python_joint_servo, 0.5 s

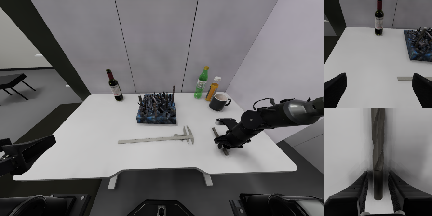R joints 0 95 -28 -3 25 0, 212 -312 17, 6 1 -100, 2 -100 -1, 30. L joints 1 1 -27 0 60 -3, 116 309 253, 86 3 -51, 5 -100 3, 99. Camera 17 -11 456, 73 0 -68, 0 -100 0
right.servo_j([-0.004, 1.655, -0.481, -0.059, 0.437, 0.002])
right.gripper.move(0.030)
left.servo_j([0.011, 0.023, -0.476, 0.006, 1.055, -0.048])
left.gripper.move(0.099)

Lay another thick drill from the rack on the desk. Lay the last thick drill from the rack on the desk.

right.servo_j([0.034, 1.542, -0.500, -0.067, 0.530, 0.012])
left.servo_j([-0.005, 0.115, -0.473, -0.002, 0.946, -0.039])
left.gripper.move(0.058)
